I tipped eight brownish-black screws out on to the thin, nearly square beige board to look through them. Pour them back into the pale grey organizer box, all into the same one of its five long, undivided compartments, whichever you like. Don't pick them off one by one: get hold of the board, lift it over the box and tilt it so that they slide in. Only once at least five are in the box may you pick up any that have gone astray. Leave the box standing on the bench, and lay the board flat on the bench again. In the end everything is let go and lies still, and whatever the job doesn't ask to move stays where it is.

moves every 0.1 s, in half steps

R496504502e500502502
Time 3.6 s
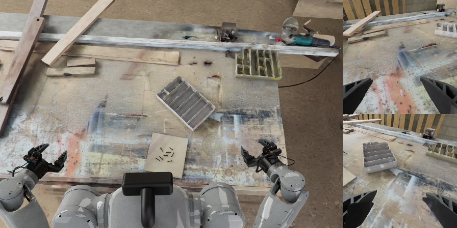C569 R587776327470556577592498538079e560755217 L382777323527557577594503465079e413753211

R485512506498498502500e499504506
R468526515495494506500e499510512
R449538523493490507500e498516520
R433548527489488509500e497520528
R414552533489484511500e497524532
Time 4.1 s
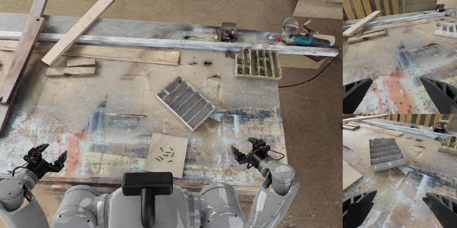C569 R576785331462559571589505544079e559758221 L382777323527557577594503465079e413753211

R398556535487480513500e494526538
R382558536485476510500e493528544
R369554536487474509500e491528547
R358550533487472507500e491528551
R350546528485468504500e490526555
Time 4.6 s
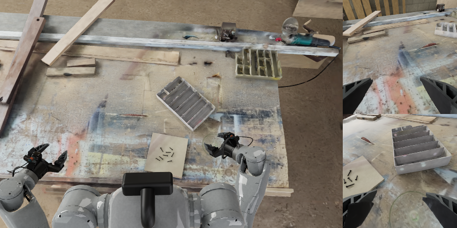C569 R545799339445565552578517561079e557765232 L382777323527557577594503465079e413753211

R343540521488466503500e490526559
R343532516490464499500e487522561
R345528506491462493500e487520561
R349522500493462489500e487518563
R358516491495462487500e487514561
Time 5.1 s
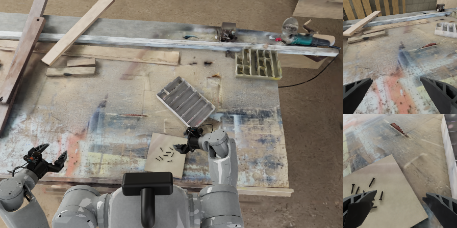C569 R508808340437573527557520580079e554770246 L382777323527557577594503465079e413753211

R369514484498464486500e487512561
R381512481500466484500e488508559
R396510477502466482500e488506555
R408510476504468480500e488504553
R422510476506472481500e489502547
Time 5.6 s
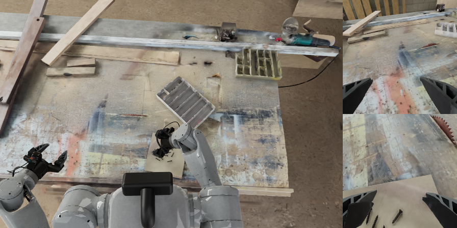C569 R483812335445583511535511593079e551771259 L382777323527557577594503465079e413753211

R434508477508474481500e492500541
R448506478508478483500e492498537
R460506482508482485500e495498532
R469506485507484489500e495498526
R477504490505488492500e496498518
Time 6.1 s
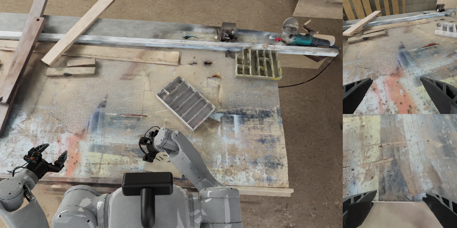C569 R472814331455589508520501598079e550771267 L382777323527557577594503465079e413753211

R488504495503494494500e497498512
R494502497e497500506
hold
hold
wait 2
R500502502
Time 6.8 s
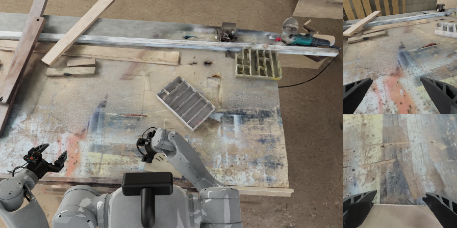C569 R471814330457590508519500598079e550771268 L382777323527557577594503465079e413753211

R500506502
R500508504
R500510504
R500508502
R500508500
